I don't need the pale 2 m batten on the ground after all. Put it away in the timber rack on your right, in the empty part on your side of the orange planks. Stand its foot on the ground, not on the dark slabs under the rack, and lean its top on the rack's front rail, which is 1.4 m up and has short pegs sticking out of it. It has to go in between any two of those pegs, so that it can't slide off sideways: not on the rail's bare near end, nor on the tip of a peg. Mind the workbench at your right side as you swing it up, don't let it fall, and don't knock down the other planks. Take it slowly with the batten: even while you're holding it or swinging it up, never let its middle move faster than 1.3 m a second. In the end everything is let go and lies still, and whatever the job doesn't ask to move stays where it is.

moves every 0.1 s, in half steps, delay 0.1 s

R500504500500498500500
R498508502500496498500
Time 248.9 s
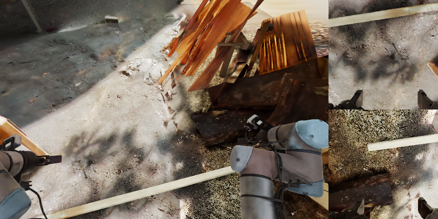C548 R593655344493589545401498489088 L382652323494588548400498491088

R493528505497484495500
R490548511495472493500
R484574516492456489500
R479596521490442484500
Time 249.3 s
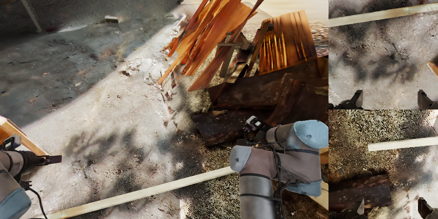C548 R592659345492590544402500482088 L382652323494588548400498491088

R475612523488434482500
R472622524489428480500
R472630524487426480500
R471634522487424480500
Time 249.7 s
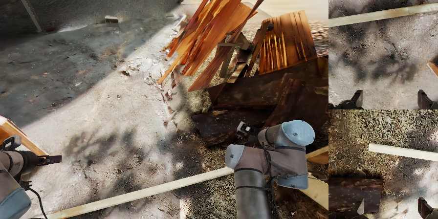C548 R589672348488592536411506456088 L382652323494588548400498491088

R471638520487424480500
R471642518487424480500
R472648514487424480500
R472652512487424480500
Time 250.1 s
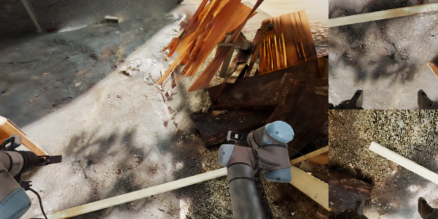C548 R586689350486595527430509430088 L382652323494588548400498491088

R473658506487424480492
R473662502487424480492
R472668496487424480484
R473672492487426480484
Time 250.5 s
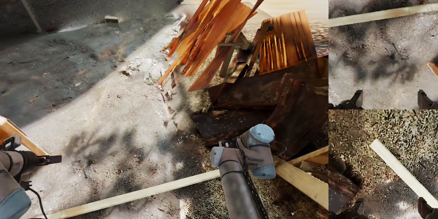C548 R583708351487598517456510411084 L382652323494588548400498491088

R473676488487426480479
R474678484488428482484
R474678482488430482486
R475680478488432482491
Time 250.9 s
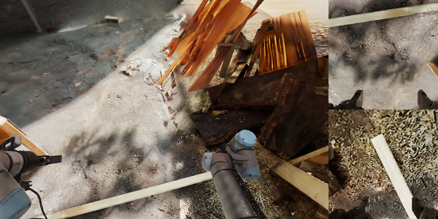C548 R580729350491599509485507401068 L382652323494588548400498491088

R477670477488436482494
R479662477490440484500
R483636479492450487500
R484614482493458489500
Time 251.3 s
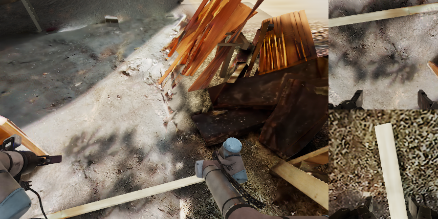C548 R577749347497600502512503401062 L382652323494588548400498491088

R490580486495470491500
R493554491497480493500
R497532495499488496500
R498518498498494498500
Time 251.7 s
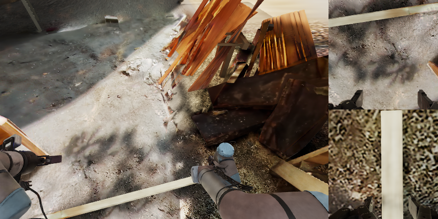C548 R576758346500600500524500403062 L382652323494588548400498491088

R498510500
R498504500
hold
hold
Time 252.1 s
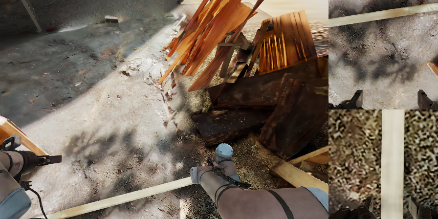C548 R575759346500600500525500403062 L382652323494588548400498491088

hold
R500504500
R500506500
R500516498 L500504500500498500500
R503526496 L502506498498496498500
R503536494 L502516498498490498500
R503544494 L505524497497486495500
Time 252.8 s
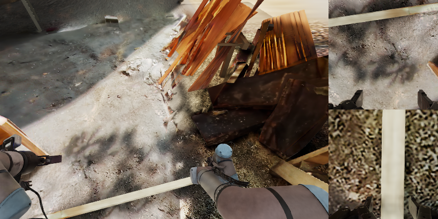C548 R575762345500600500525500403062 L382653323494588547401499490088

R503546494 L507536495495478493500
R503546496 L509546493495474491500
R503540496 L511556492493466489500
R502534498 L514566490492462487500
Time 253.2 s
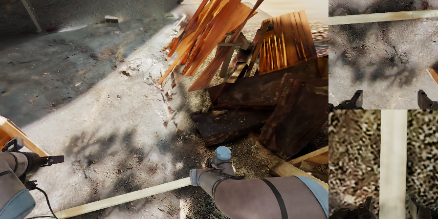C548 R575767345500600500525500403062 L383657322492589545402501480088

R502524498 L516574488490454484500
R502516498 L516582488490450484500
R502508498 L518590486488446482500
R502504498 L518596486488442482500
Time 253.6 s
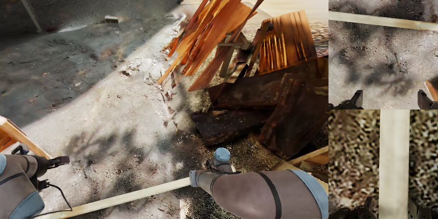C548 R575770345500600500525500403062 L384666321490591540408506462088

R502500498500502500460 L520604485487438480500
R502498498500502500460 L520608485487436480500
R502498498500502500460 L523612483487434478500
L523614483485432478500
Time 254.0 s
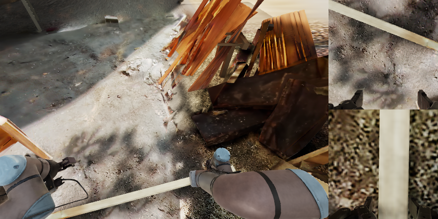C548 R576770345500600500525500403054 L387678319489594532421511439088

R500496500500500500460 L523616481485430478500
R500496502500500500460 L525618481485428478500
R500492502500500500460 L525620481485428478500
R501490504500500500460 L525620481485428478500
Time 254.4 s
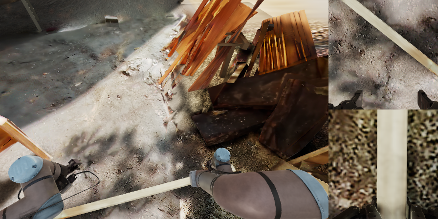C548 R576770344500600499524499403043 L389692317490597523444513419088

R503474510 L525618481485430478500
R504458517502500498490 L525616481485430478500
R509430525503498496490 L523612483485432478500
R513406534503498494490 L523610483485434478500
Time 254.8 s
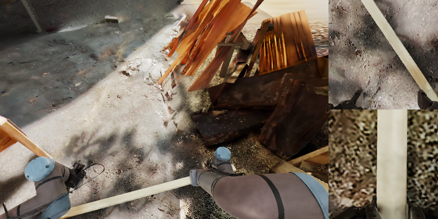C548 R576766345501600499524499403043 L392706315494599514471512405088

R518388547503496492490 L523606483487436480500
R522376558503496492490 L522602485487440480500
R526374570503494492490 L522594485488444482500
R531374579503494492490 L520588487488448482500
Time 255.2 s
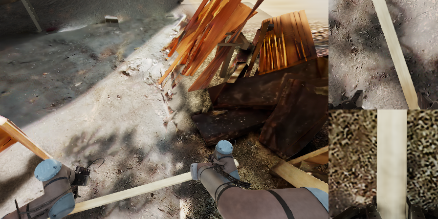C548 R578753351503600501525500403043 L395719313499600508498508400088

R533382583503494492490 L518580488490452484500
R533392583503494492490 L516572490490456486500
R528410573501496494490 L514562490492462489500
R524426562501496494490 L511554492493468489500
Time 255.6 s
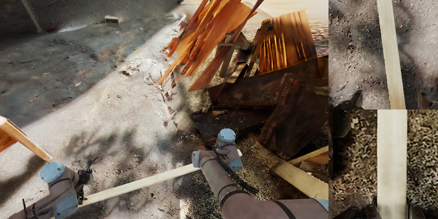C548 R582740361506600502527500404042 L397728312504600504517503402088

R518448545 L509540493495476491500
R512466532 L507530495497482493500
R507482519 L505520497499488496500
R504492513 L502512498498492498500
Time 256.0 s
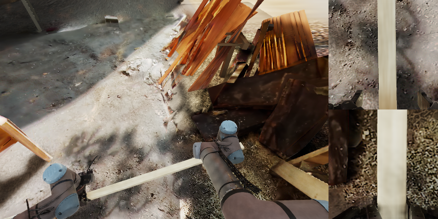C548 R584733366508600502528500404042 L398733311507600503527500404088

R501496508 L502508498
R501498506 L502504500
R499500504
hold
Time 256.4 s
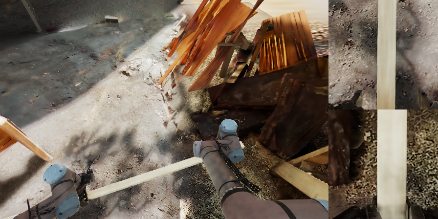C548 R584733366508600502528500404042 L398733311508600502529500404088

hold
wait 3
L500504500
L500510500
L499532504
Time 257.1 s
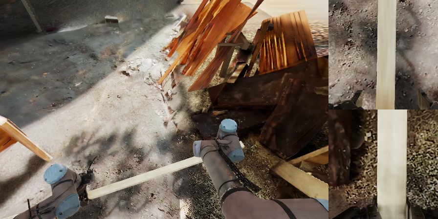C548 R584733367508600502529500404041 L398734311508600502529500404088

L501552506500502500500
L503572508
L503588508
L505596507500502500483
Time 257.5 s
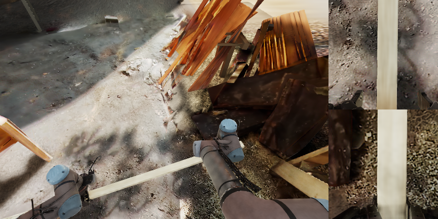C548 R584733367508600502529500404041 L398740312508600502528500404088

L505598505500502500483
L508588503500502500476
L506578501500500500476
L506556501500500500487
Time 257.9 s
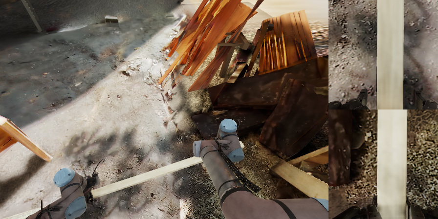C548 R584733367508600502529500404041 L399751313508600502528500404071

L504538501500500500491
L502522500500500500460
L500510500500500500460
L500504500500500500460
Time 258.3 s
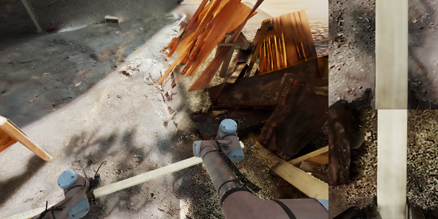C548 R584733366508600502529499404041 L399756313508600502528500404062

L500500500500500500460
L500500498500500500460
L500500498500500500460
L500500498500500500460
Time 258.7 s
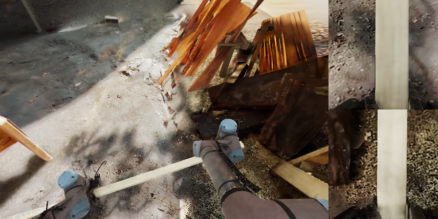C548 R584733366508600502529499404041 L399756313508600502528500404041

L500500498500500500460
R502498500500500500540
R502498500500500500540
R502492500500500500540
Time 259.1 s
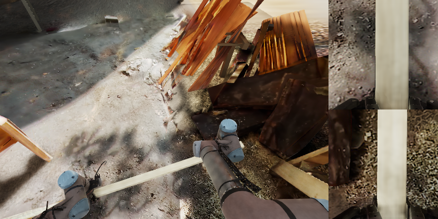C548 R584733366508600502529499404041 L399756313508600502528500404041

R502486500500498500540
R502458500500496500540
R502434498498494500530
R505398497498494500515
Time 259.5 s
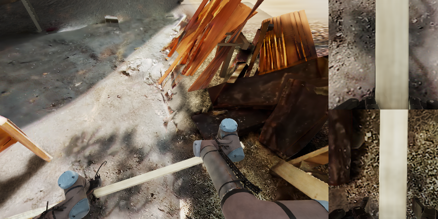C548 R584730366508600502529499404081 L399756312508600502528500404041

R505370495498494500506
R505340493498494500506 L499494504
R505318491 L501492506
R504304486500500500500 L506474515501498496490
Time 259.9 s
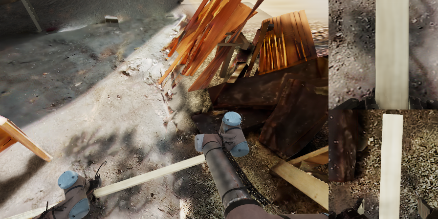C548 R584714366508600501532498405087 L399756312508600502528500404041

R502294484502504500500 L513458524
R501296480506512501500 L524426542503496490490
R499298478508520501500 L534400557504496488490
R495310477512530502500 L544370573506494485490
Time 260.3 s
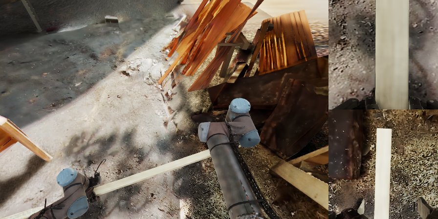C548 R584690364508600502530500404087 L401750316510599503529500404041

R493320475514536504500 L553348584506494483490
R489334476517546506500 L558334591507494481490
R487346476521552507500 L561324596507494481490
R483358479525558510500 L563320596507492481490
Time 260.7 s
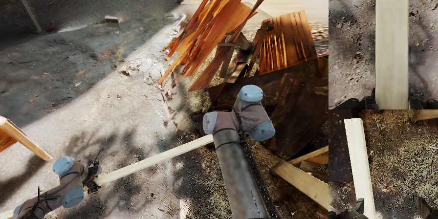C548 R583669361507600507514506401087 L407732326517598506531500405041

R480368483527562512500 L565316596507492481490
R478380487528566514500 L567316594507492479490
R477388493530570518500 L567314594507494479490
R474396500531572521500 L568314592507494479490
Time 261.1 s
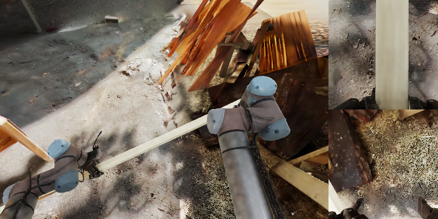C548 R581653360505598517487517402087 L414711337525596509534500406041

R473400506533572523500 L568314592507494479490
R469404518533572527500 L568314588507494477490
R466408525534570529500 L568314588509494477490
R464410537536568533500 L569312584509494477490
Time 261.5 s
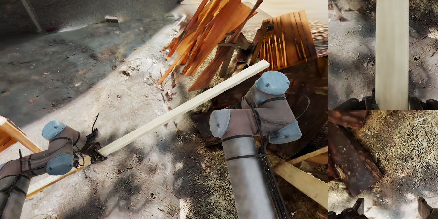C548 R577642361502596529457527414087 L422688348533593513537500407040

R461414547535564535500 L569312583509492477490
R458416557537560540500 L569310581509492477490
R455418564537556542500 L568310578509492477490
R450420570536550544500 L568310574510490475490
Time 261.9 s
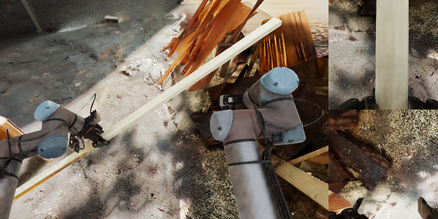C548 R573632366498590543432530434087 L430666358542589518540500408040

R447420573536546545500 L569310572512490475490
R441424574536540545500 L569310568512490475490
R437428576536534547500 L569308566512488475490
R429434573536528547500 L572308563512488475490
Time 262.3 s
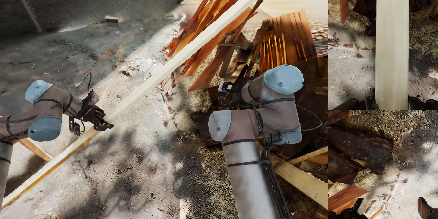C548 R566622375491581557416525452087 L438643367549584524543500410040

R423440570535522549500 L572308561512486473490
R414444563533514549500 L574310559514486474490
R407448556533508549500 L577310557514484474490
R397454542532498547500 L579312554516482474490
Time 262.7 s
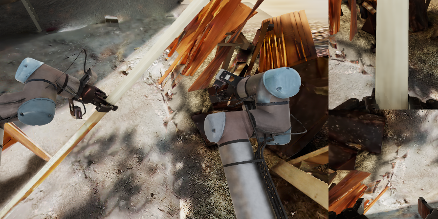C548 R557614383481569570408513463087 L446620374556577531549500413040

R388458533530492547500 L580312552516480472490
R379464515528482544500 L582314548518478472490
R370468502528476544500 L582316546518476472490
R363472485528468542500 L583316542520474471490
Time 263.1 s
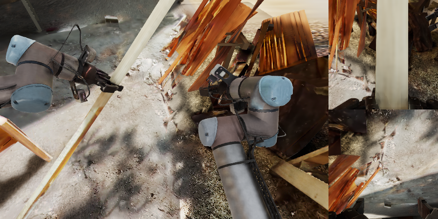C548 R543609387466555577408500460087 L455598380561568541556500417040

R357478472528462542500 L585318540522472471490
R353482457527458540500 L584322536524468471490
R350488448527454540500 L584324534526466471490
R349492438527450538500 L583328530529464470490
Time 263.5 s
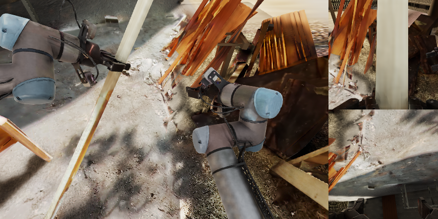C548 R526606383446538575417490445087 L465577385562556555566500425040

R350494432525450536500 L583330528531460470490
R357500429524450534500 L580338523532460470490
R361502428524450534500 L576344521532458472490
R373504429522452531500 L568360518532462474490
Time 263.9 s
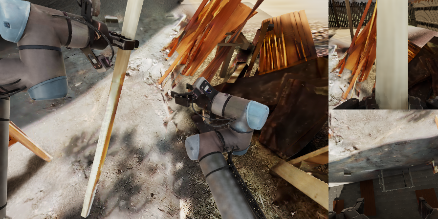C548 R508605375427520565432485428087 L475557389557542571578500437040

R381506431520456529500 L561374515532464476490
R396508437517460525500 L549400511527470480490
R409508443515466520500 L539420508522476485490
R430508456512474516500 L528444504518484488490
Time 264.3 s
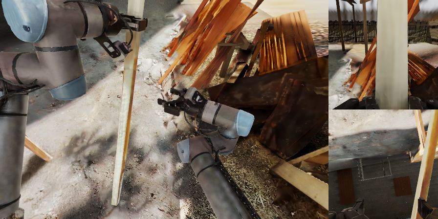C548 R494605367414506551448484416087 L481543391549528583586500449040

R446508466508480511500 L520464503511490493490
R467506479505486507500 L512478502507494495490
R479506489503492505500 L508488501
R489504494 L504494503
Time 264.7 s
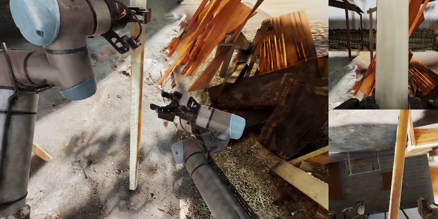C548 R488606363410500544456485411087 L483539391546523586588500453040

R494504499 L504496501
R498504502 L502498500
R500504502 L502498500
hold
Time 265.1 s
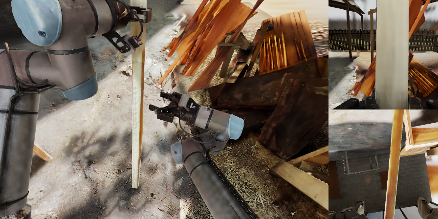C548 R487606363410499544457486411087 L483539391546522586588499453040

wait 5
R496496501
R492496503
R473488508
R454480512502500498500
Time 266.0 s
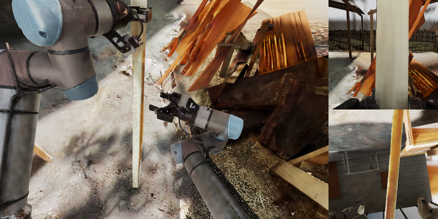C548 R487606363410500544457485411087 L484539391546522586588499453040

R433476519
R420474525
R413480530502498498479
R410484536500498498479
